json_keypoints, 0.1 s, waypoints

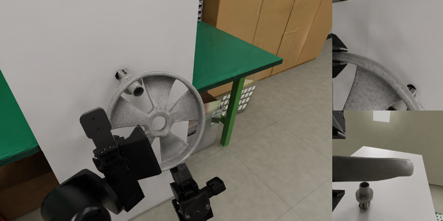R 515 -221 10, 48 -2 88, 84 -29 -46, 74. L 611 -72 105, 86 -29 -42, -23 -96 18, 14. Camera 189 81 559, 60 -49 -63, -63 -78 0
{"right": {"points": [457.5, -218.3, -95.6, 475.4, -207.2, 31.5, 554.0, -234.1, -11.8]}, "left": {"points": [507.3, -37.3, 155.0, 606.6, -88.3, 107.8, 614.6, -55.8, 101.8]}}

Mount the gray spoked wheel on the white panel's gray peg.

{"right": {"points": [445.5, -210.5, -110.5, 480.8, -203.8, 13.3, 553.2, -227.5, -41.8]}, "left": {"points": [510.6, -37.8, 164.8, 611.3, -84.1, 117.6, 616.2, -65.1, 113.7]}}
